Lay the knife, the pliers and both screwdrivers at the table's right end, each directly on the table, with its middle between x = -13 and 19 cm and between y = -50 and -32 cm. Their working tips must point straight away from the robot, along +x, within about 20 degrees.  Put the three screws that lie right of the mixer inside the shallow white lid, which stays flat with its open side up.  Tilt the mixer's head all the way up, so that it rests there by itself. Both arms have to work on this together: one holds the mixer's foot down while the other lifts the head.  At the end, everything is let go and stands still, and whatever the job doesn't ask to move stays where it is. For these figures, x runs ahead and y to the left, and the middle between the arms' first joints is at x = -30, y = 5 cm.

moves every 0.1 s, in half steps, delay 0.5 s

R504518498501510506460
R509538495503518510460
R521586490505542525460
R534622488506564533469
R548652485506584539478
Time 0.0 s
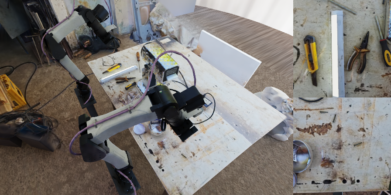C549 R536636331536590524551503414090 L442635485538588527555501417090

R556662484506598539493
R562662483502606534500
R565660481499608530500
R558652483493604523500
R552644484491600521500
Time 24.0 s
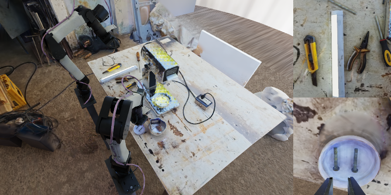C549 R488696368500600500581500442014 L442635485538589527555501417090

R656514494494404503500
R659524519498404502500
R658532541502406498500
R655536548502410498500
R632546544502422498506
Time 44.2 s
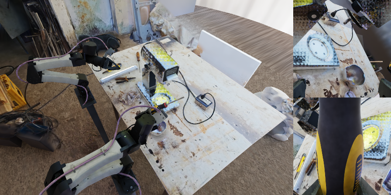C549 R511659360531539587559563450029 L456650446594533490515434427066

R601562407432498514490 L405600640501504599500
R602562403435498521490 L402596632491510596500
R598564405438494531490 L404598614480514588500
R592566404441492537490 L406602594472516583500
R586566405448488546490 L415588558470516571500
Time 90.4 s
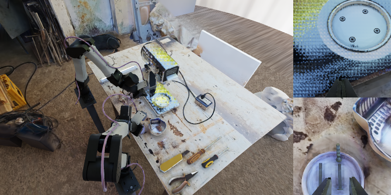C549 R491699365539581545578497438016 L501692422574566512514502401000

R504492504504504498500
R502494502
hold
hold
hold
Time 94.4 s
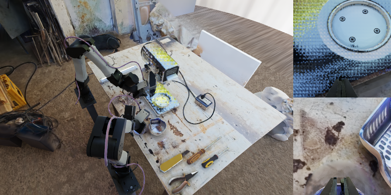C549 R495703373541578548577499436017 L501692422574566512514502401000

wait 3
R500504498
R498506496
R498506496
R498506496
R498504498502500500495
R500502500502500500495
R500502500502500500494
R500500504504500500495
R500500504502500500495
hold
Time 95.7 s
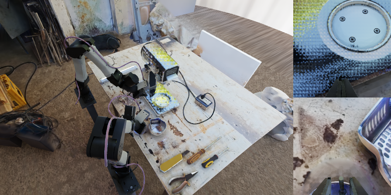C549 R495704372541578547577499436016 L501692422574566512514502401000

hold
hold
hold
hold
hold
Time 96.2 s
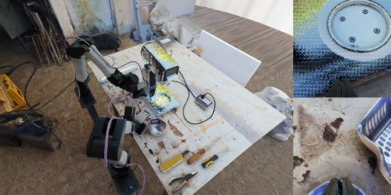C549 R495704372541578548577499436004 L501692422574566512514502401000

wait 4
R498496500
R498492500
R494494497489498507500
R491494495480498514500
R483498492465496526500
R478508483452494535500
R472514466441494543500
R464516449434494547500
R461514441438494545500
R461514439445496542500
R466518444456496533500
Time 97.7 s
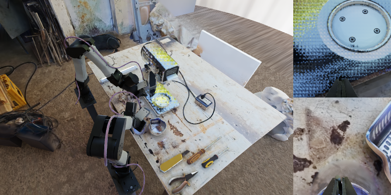C549 R494702374535583543578500437003 L501692422574566512514502401000

R472520450465496526500
R478514461474496517500
R485506472482498512500
R490498481489498507500
R494496485491498505500
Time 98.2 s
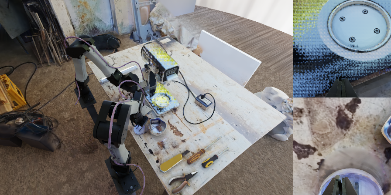C549 R491704372511598514578500437003 L501692422574566512514502401000

R496498483491498505507
R496498485492498503507
R497498488494500503505
R497500490
R499500494
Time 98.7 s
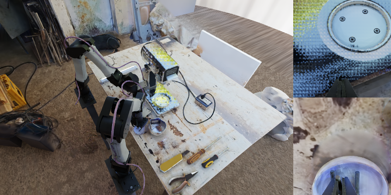C549 R489706369505600507578500438003 L501692422574566512514502401000

hold
hold
hold
hold
hold
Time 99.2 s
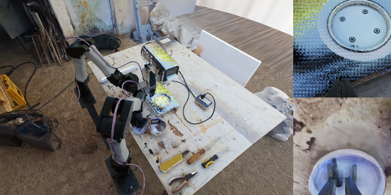C549 R488705367503600504579500438009 L501692422574566512514502401000

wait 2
R500492502
R500486502
R500460502
R500436500
R508404503511510495527
R515382506523520493527
R533374512546542487515
R546376519564562485500
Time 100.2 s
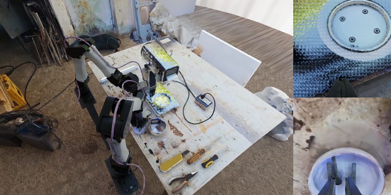C549 R488704368503600503579499438009 L501692422574566512514502401000

R561382529582578487500
R570388536592586489500
R577392547601588496500 L506508501
R582382558611586499500 L512518501
R585372562622582504500 L520532502
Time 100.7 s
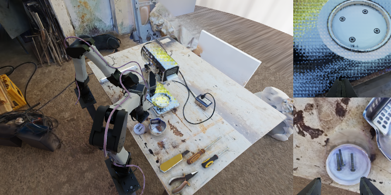C549 R491685371508598519572507431036 L501692422574566512514502401000

R589360565632578507500 L528548503
R589348563640570510500 L524550503
R587336563646564511500 L518544504
R577340551636552510500 L513530506
R566348540624542508500 L507528505
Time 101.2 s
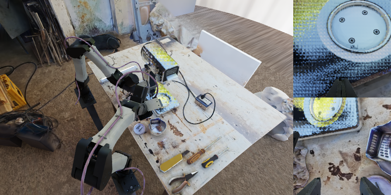C549 R504664377534572561530553421036 L502693422574566512514501401000

R546378521594528505500 L501528506
R530404505570520500500 L497528508
R517430494547512497500 L493528509501502506500
R509452491530508498500 L491528509503502508500
R505470491521506496500 L491528509503500508500
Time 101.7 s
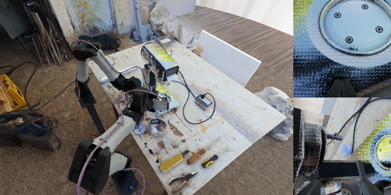C549 R518647389557526578501595469036 L505699421575565511514500401000

R503478490516506498500 L489528509503500508500
R503482490514506498500 L489528509503500508500
R503484492512504497500 L487528509503500510500
R501486494510504497500 L485528508503500510500
R500486496508502497500 L483528506503500510500
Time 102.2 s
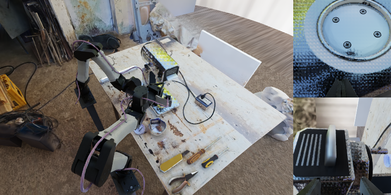C549 R522637391562507578498600492036 L506699421577563510514500401000

R500490496 L483526506501500510500
R500494498 L481526504501500512500
L481526506501500512500
L483524506503500510500
L485522506503500510500
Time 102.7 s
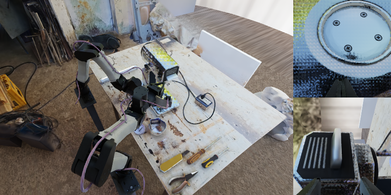C549 R522636390564503577498600497036 L507699421578562510514500401000

L483524506503500510500
L485522506501498510500
L485522506501498510500
L483522506501498510500
L485522506501498510500
L483522506501498510500
L485522506501498510500
L485522506501498510500
L483522504501500510500
L485522504501498510500
L485522506501498510500
R505502509 L485520506501498510505
R510502517 L485516504501498510500
R522502537498504500500 L485516506501498510500
R534498556 L485516506501498510500
R541482563504506498500 L483516504501500510500
R541470559509508495500 L483516504501498510500
R539466549511508495500 L483516506501498508500
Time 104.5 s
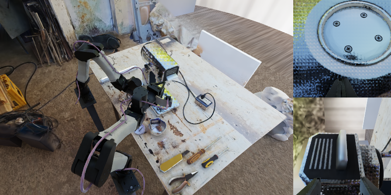C549 R522635390564502577499600499036 L507699421578562510513500401000

R538470541511506495500 L483516506501498508500
R534480532506504497500 L483516504501500510500
R531484526506504497500 L485516504501500510500
R520480518506502497500 L485516504501500508500
R512480516506500497500 L485516506501498508500
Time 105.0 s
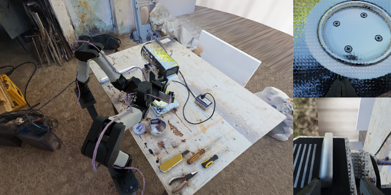C549 R528638399565506576497600495036 L507699421578562510513500401000

R509480511506500497495 L485516506501498508500
R509482511506500497495 L483516506501498508500
R509482511506500497490 L483516504501498508500
R509484511506500497490 L483516504501500508500
R507488509504500496490 L483516504501500508500
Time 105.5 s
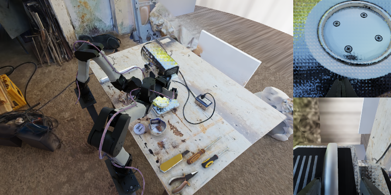C549 R532637404567505574497600496036 L507699421578562510513500401000

R504494504502500498490 L483516504501500508500
R502496502500500500490 L483516504501498508500
R500500500500500500492 L485516506501498508500
R500494504496500498492 L483516504501498508500
R497490506493500495495 L483516504501500508500
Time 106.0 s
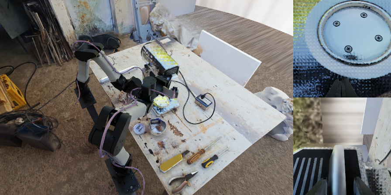C549 R533636405567503574498600498023 L507699421578562510513500401000

R492474513487500490495 L483516504501500508500
R488460521479500488505 L483516504501500510500
R484438530470500480500 L483516504501498508500
R479418542465498472500 L483516506501498508500
R472406553460496463500 L485516506501498508500
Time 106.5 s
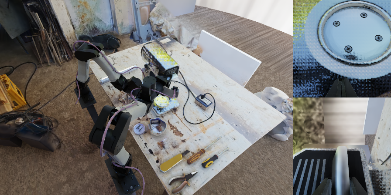C549 R533635405567502574498600499017 L507699421578562510513500401000

R471406559458494461500 L483516504501500508500
R468410565458492461500 L483516504501500508500
R466414568458492461500 L483516504501500510500
R463420572460490461500 L483516506501498508500
R463426574462488461500 L483516506501498508500
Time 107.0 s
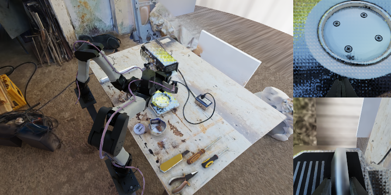C549 R532629408569510571501599485017 L507699421578562510513500401000

R463436576462488463500 L483516506501498508500
R463442576462488465500 L483516504501500508500
R465452572464490468500 L483516504501500508500
R468462567463492470500 L483516504501500508500
R469472559467492474500 L483516504501498508500
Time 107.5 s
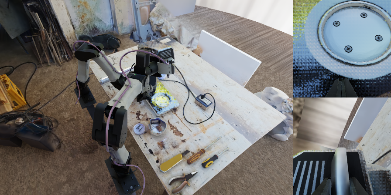C549 R526615419570516569518590461017 L507699421578562510513500401000

R472478553469494476500 L485516506501498508500
R479484544472496479500 L483516506501498508500
R481488538474496481500 L483516504501500508500
R484492530478496483500 L483516504501500508500
R489494525480496484500 L483516504501500508500
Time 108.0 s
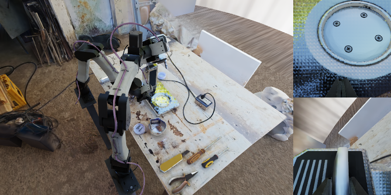C549 R518605434569520570534576445016 L507699421578562510513500401000

R494496517484496486500 L483516506501498508500
R497498512485498488500 L483516506501498508500
R500500504487498490500 L483516506501498508500
R502500500489498493500 L483516504501500508500
R504500496491498493500 L483516504501500508500
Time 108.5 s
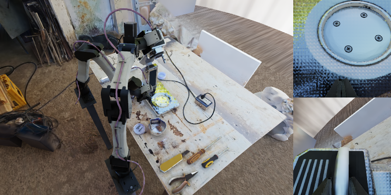C549 R513602442569523569542565437017 L507699421578562510513500401000

R502502498491498493500 L483516504501500508500
R504500496493498493524 L483516506501498508500
R504500496493498493524 L483516506503498508500
R502502498494500497516 L483516504501498508500
L483516504501500508500
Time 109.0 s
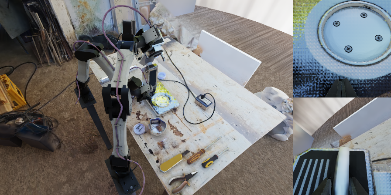C549 R512602444569523569543563435017 L507699421578562510513500401000

R494500499 L483516504501500510500
R496510502 L483516504501500510500
R494514499 L487510505501500508500
R494510497 L489504505501498508500
R480502484 L485484504501500508500
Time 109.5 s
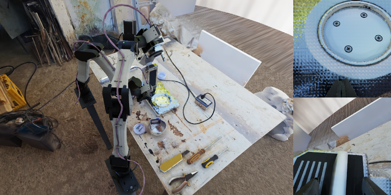C549 R513601444569522568547558433040 L507699421578562510513500401000

R465494470 L479466506501500508500
R442484449 L463444508501500506500
R426464427 L455422507
R432456428 L465414504499502494500
R451456434508504501500 L488406499498502486500
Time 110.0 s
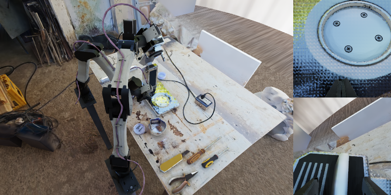C549 R513601444569523568546558433040 L507699421577563510513500401000

R483470452506508501500 L515410494495502477500
R498490468502508500500 L525420491495502473500
R505496478502508500500 L533424490495500471500
R504498480500506502500 L538424488496500469500
R502496482 L542418487494500467500
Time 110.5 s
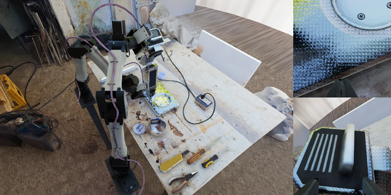C549 R499598437567524570548558434040 L495697424566574512513505401000

R502492482 L542418487494500467500
R502490484 L542422487496500467500
R500488486 L538436488495500473500
R499488490 L531458492496500479500
R499494494 L523472497500500486500
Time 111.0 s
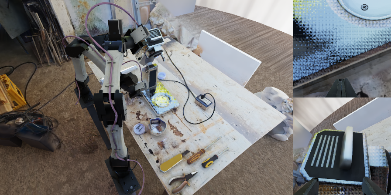C549 R499598434569524569547557433040 L493697425564576512512505401000

L516480498499500490500
R498506504 L510486497
R498508504 L506492499
R498506504
R500506504
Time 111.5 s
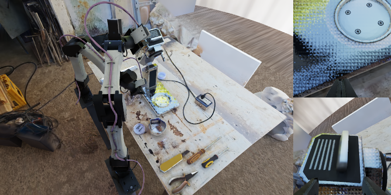C549 R500596432570523568545559433040 L497689424572568510513501401000

R500502504
R500502504
hold
hold
hold
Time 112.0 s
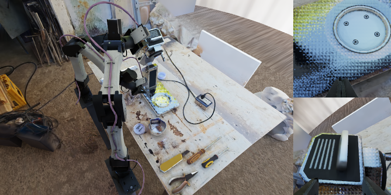C549 R499596432570524568545559433040 L499687424575566510513501401000

hold
hold
hold
hold
hold
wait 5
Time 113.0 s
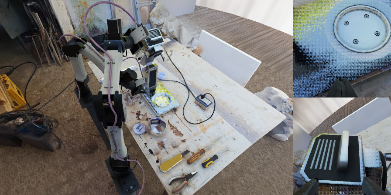C549 R499596432570524568545559433040 L499687424574566510513501401000

done
